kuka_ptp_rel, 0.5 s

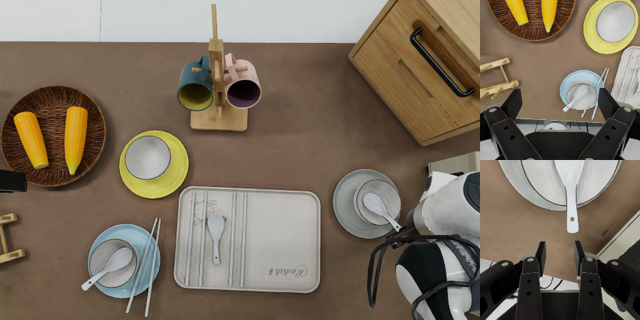R joints 13 -11 -10 -133 -11 107 -14, 412 -382 144, -24 -13 -96, 42 -91 2, 36. L joints 1 -7 -3 -99 -1 91 -3, 512 389 367, 0 0 -100, 5 -100 0, 88. Camera 473 10 904, 15 -2 -99, -1 -100 2

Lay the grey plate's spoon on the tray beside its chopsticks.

R: PTP_REL {A1 -0.51, A2 1.61, A3 -0.17, A4 -1.47, A5 -0.18, A6 3.04, A7 -0.18}
R: GRIP(35.6)
